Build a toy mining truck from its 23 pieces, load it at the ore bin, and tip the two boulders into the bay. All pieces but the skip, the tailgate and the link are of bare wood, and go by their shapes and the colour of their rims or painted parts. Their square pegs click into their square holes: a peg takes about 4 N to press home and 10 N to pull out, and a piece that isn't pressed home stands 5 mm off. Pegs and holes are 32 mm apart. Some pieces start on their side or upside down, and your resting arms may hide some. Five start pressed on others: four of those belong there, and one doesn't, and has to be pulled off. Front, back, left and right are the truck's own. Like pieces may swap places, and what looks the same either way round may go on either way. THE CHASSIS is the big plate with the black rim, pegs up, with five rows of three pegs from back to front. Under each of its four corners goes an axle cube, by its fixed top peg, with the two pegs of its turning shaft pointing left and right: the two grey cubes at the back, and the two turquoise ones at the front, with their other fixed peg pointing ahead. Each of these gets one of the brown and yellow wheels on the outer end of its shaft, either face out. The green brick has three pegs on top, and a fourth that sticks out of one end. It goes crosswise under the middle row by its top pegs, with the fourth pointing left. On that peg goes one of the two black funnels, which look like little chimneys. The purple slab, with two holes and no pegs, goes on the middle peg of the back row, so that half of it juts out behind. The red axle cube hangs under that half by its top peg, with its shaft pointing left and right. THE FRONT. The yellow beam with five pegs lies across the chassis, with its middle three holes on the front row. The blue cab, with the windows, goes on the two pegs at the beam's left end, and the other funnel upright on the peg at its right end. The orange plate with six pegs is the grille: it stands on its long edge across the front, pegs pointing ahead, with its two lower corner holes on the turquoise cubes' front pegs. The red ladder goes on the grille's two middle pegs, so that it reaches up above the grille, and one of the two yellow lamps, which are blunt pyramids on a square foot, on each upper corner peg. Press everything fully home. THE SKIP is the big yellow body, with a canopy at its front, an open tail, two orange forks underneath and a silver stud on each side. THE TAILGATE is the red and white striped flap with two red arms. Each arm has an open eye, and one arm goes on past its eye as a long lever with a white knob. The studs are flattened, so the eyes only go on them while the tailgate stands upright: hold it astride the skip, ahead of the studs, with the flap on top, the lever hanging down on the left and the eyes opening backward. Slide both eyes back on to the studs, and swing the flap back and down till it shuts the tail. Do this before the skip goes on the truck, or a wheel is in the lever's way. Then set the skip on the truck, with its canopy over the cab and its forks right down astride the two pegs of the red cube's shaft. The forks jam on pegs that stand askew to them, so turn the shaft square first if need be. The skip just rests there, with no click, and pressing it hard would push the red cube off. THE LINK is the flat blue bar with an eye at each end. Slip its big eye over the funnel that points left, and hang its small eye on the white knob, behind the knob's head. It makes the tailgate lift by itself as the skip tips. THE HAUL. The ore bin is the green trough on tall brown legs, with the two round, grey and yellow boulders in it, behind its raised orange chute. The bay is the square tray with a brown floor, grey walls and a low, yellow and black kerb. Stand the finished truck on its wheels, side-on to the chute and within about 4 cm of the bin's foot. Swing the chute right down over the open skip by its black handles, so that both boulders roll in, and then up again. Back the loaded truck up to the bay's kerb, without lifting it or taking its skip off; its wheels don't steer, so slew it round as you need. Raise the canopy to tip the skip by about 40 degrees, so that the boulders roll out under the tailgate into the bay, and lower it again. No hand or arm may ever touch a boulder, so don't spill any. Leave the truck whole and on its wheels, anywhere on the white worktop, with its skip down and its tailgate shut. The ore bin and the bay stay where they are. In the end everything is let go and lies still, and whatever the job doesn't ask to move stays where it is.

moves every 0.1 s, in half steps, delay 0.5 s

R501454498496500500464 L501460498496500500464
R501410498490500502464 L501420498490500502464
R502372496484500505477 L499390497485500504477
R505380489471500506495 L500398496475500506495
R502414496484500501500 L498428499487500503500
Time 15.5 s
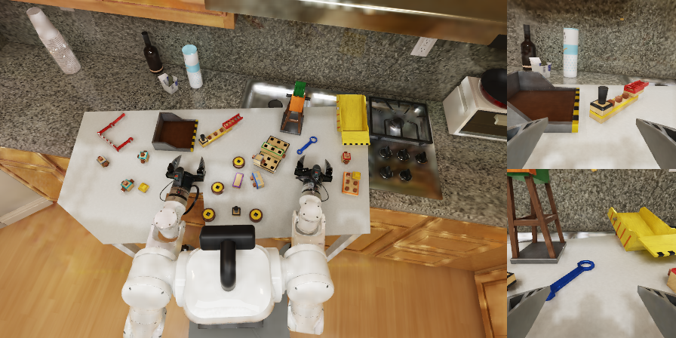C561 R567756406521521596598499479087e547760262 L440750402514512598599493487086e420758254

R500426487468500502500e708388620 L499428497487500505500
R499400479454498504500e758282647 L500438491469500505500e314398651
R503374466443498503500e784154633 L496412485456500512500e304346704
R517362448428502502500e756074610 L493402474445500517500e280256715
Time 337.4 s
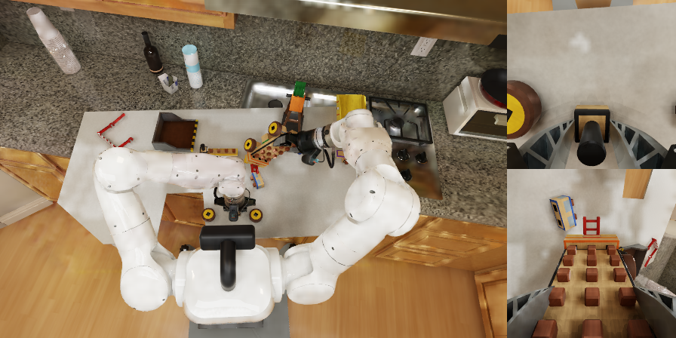C561 R527716394433571523426435486078e564631304 L487764350500600500400500501031e420652333

R528498507504506500490
R556494517508510502490
R574494521509512504490
R548496515505508503490
R548498510506518505490e503496486
R562500510509530509490e504494473
R560508505506538510490
R541510498504538511490
R525508494500536509490
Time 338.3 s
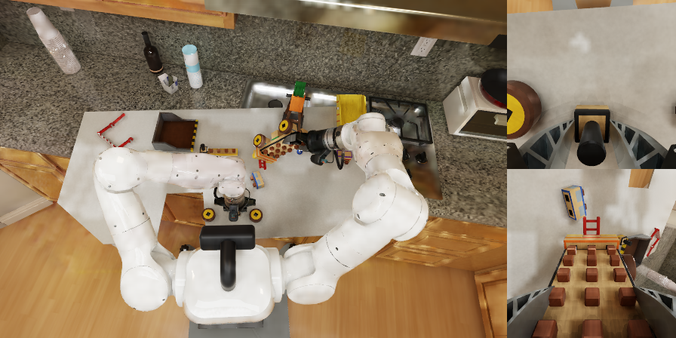C561 R535715396433569529426434487078e568632303 L487764350500600500400500501031e420652333

R521510493496538507490
R512508493495538506490
R509508491493538505490
R504508491491536505490
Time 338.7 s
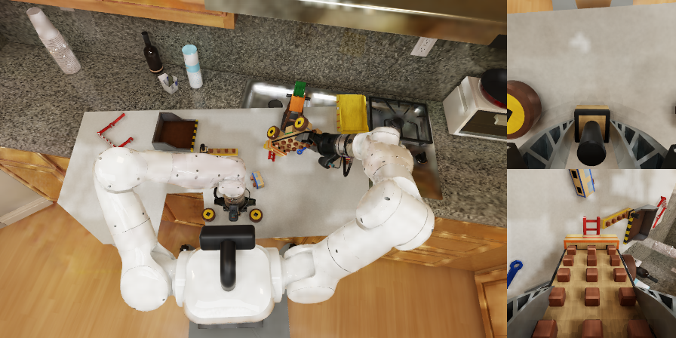C561 R547715399438562547429429500078e568631298 L487764350500600500400500501031e420652333

R503508490490536506490
R501508489488536505490
R498508490487536505490
R493506492487534505490
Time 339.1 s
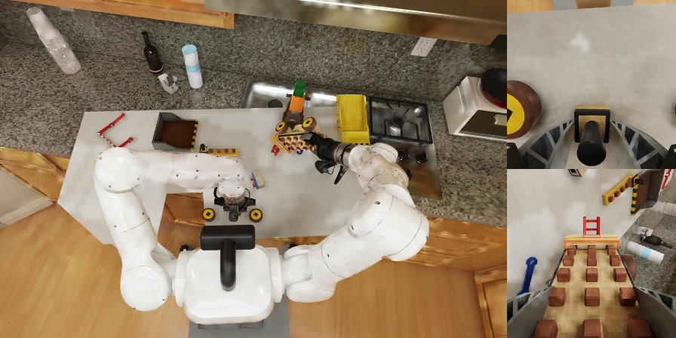C561 R551716399450560562436426520078e561626293 L487764350500600500400500501031e420652333

R493506492485534504490e431494486
R491504491484534505490
R488502492484532505490
R488502492481532506490
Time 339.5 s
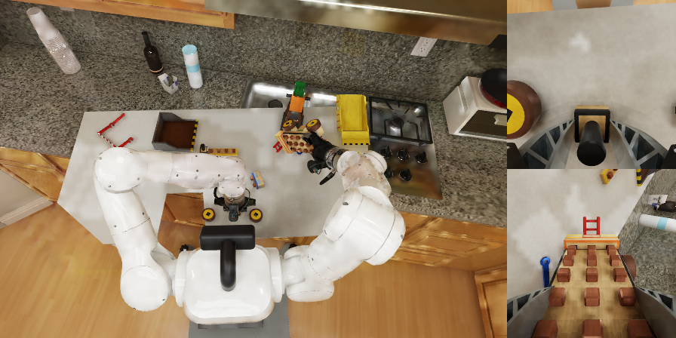C561 R552717398465563569448426542078e547623290 L487764350500600500400500501031e420652333

R487500494481532506490
R486494497483530507490
R487494498483530507490e495500488
R487494500483530507490e511496492
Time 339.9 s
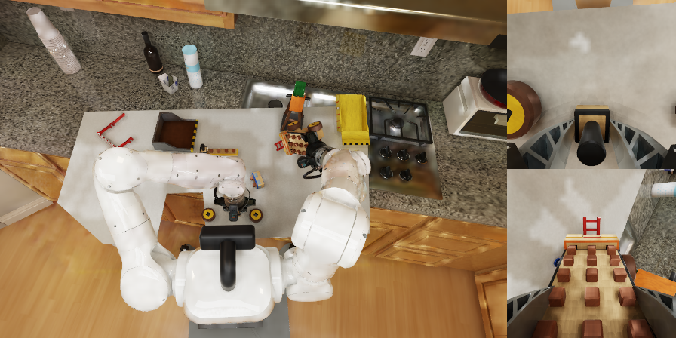C561 R550718397480570569464430561078e533622288 L487764350500600500400500501031e420652333

R482492500482530509490
R481490502481528511490
R481492502479528510490
R481494502479528512490e520498523
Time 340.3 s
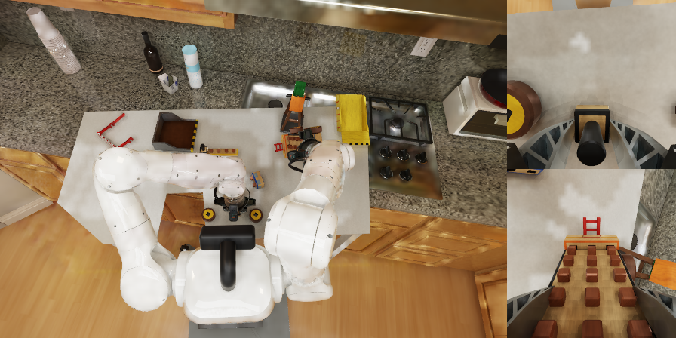C561 R548719395492578561484438577078e522623287 L487764350500600500400500501031e420652333

R479494501480528513490e525498526
R479492501481528515490
R477492502479526516490
R479492503478524518490
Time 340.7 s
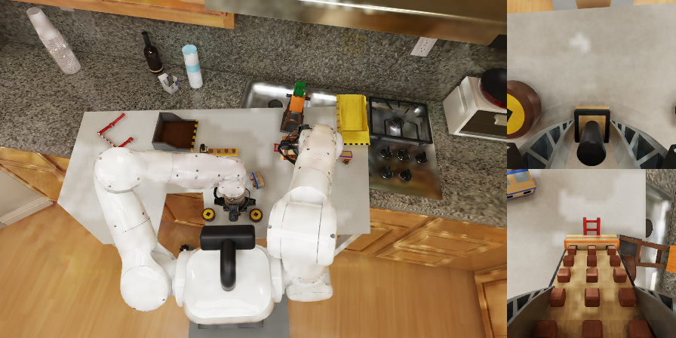C561 R544719395498586551507449586078e523623288 L487764350500600500400500501031e420652333

R479492503480524519490
R479492503481526520490
R479492503481526520490
R477490502480524522490
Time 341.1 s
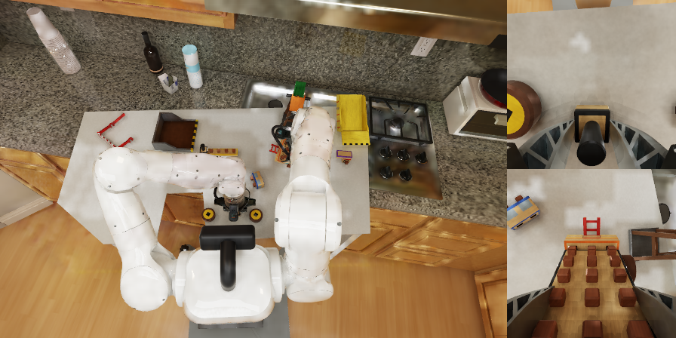C561 R539718394498593537530465589078e526623294 L487764350500600500400500501031e420652333

R477490502481522524490
R476490504482520527490
R475490501482520527490
R475490501482520527490
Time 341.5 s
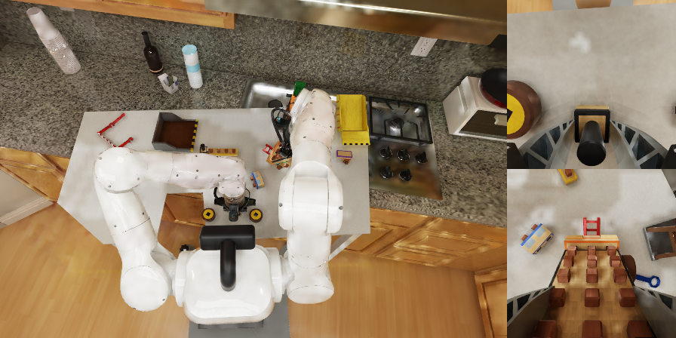C561 R534717394490597524550484585078e528625302 L487764350500600500400500501031e420652333

R472490502481520529490
R472490502483518530490e551514527
R472490502485516530490e558514522
R468490502484514532490
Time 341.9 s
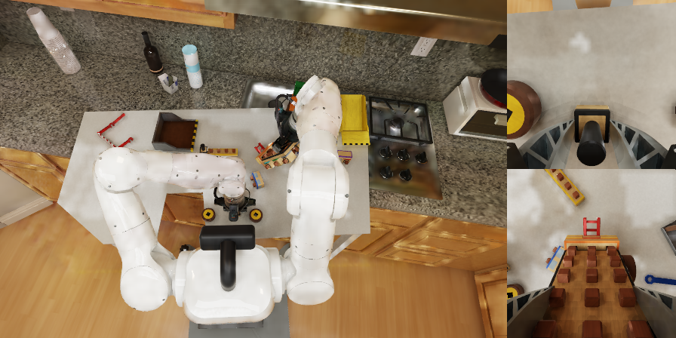C561 R528715394475596513564506577078e533627310 L487764350500600500400500501031e420652333

R464490500483514534490
R469490500485512535490
R469490500487512536490e560522514
R469490500487510536490e565524512
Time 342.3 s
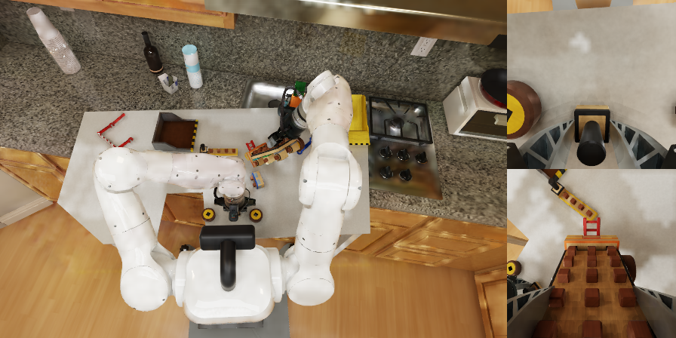C561 R522713395457590507570528565078e540630316 L487764350500600500400500501031e420652333

R468490498486510538490
R470494497486508538490
R474496494486508538490
R492506489490504524490e552528503
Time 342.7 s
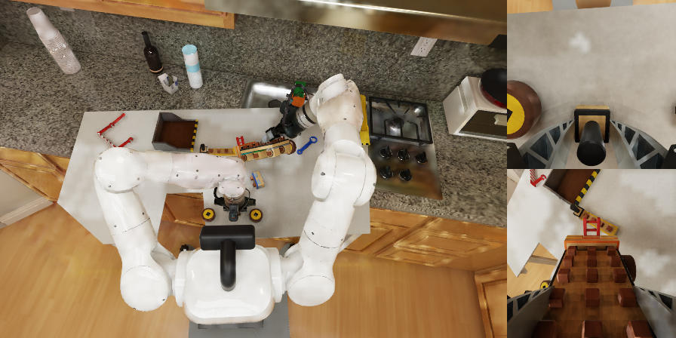C561 R515711396438578503567551554078e549634320 L487764350500600500400500501031e420652333

R507512486496500513490e549522495
R509512487499500506490
R504510487497500505490
R506506487
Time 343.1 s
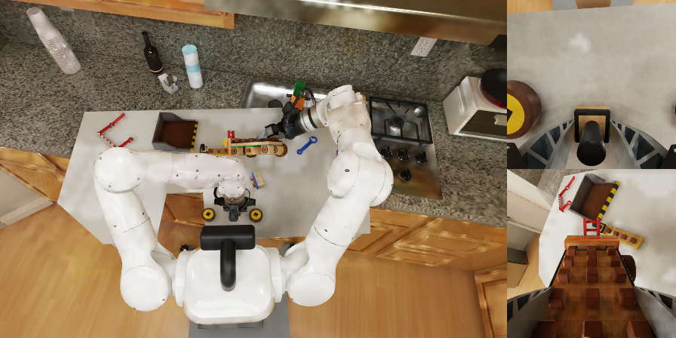C561 R510710396420560503555571544078e560639323 L487764350500600500400500501031e420652333

R510506489e528514494
R508508488498498504490e532516494
R505504489497498505490
R502504492
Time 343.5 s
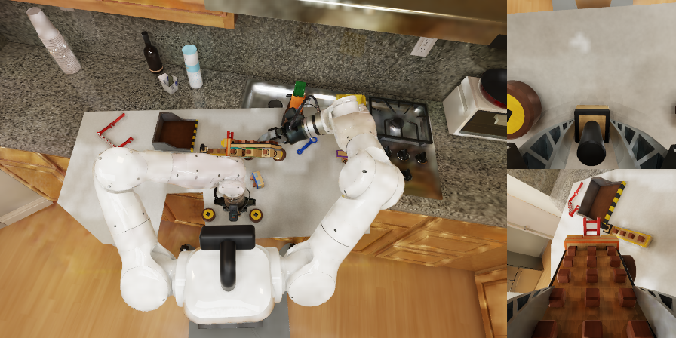C561 R511712395416554503550576542078e567642323 L487764350500600500400500501031e420652333

R500500496
R497496496
R497496496
R497496496
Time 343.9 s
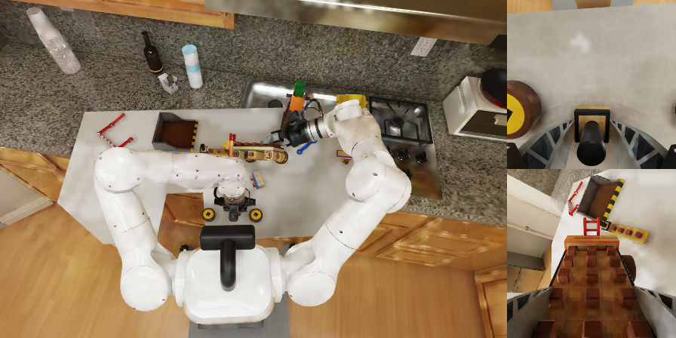C561 R513715393415552502548577541078e571645322 L487764350500600500400500501031e420652333

R497496496
R499498497
hold
hold
L500456500
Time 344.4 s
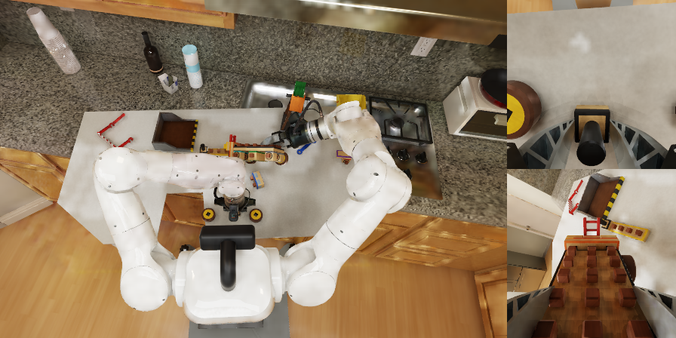C561 R513715393414552502548578540078e572645322 L487764350500600500400500501031e420652333

L502414501
L510390521509504491490
L512392530514506485490
L513394537519506480490
L515396541520506478490
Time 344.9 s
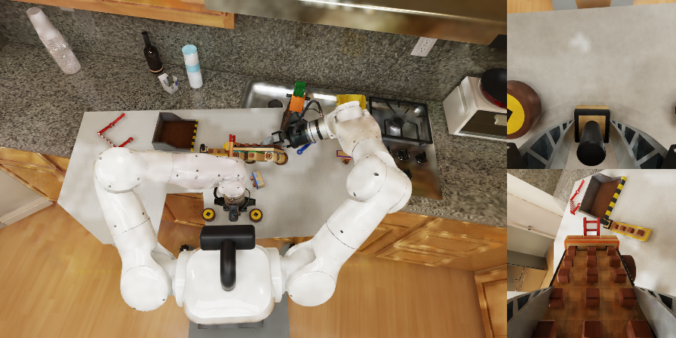C561 R513715393414551501547578540078e572645322 L487763349499600499400499501031e419651332

L517400546522508478490
L518400549524508478490
L519400552525508477490
L520400554526508475490
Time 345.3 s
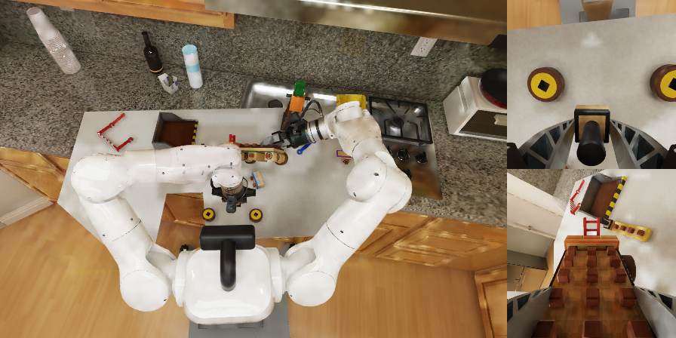C561 R513715393414551501547578540078e572645322 L488743353506600505400506504031e412646324

L518406554526508475490
L519410552528508476490
L515448538520504483490
L507482521512502488490
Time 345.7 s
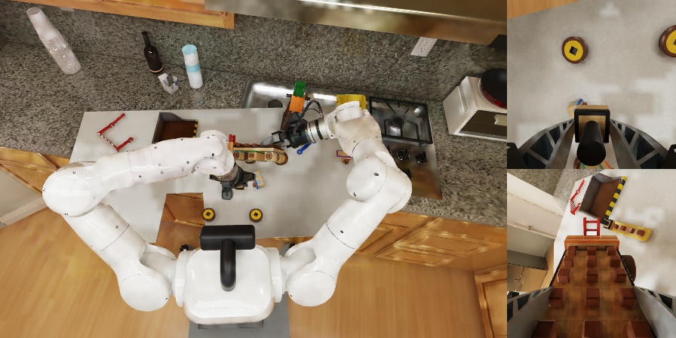C561 R513715393414551501547578540078e572645322 L491723362522596519403520511031e403645316

L505500513508502493490
L505504512508502493490
L505504513508502493490
L503504508505502494490
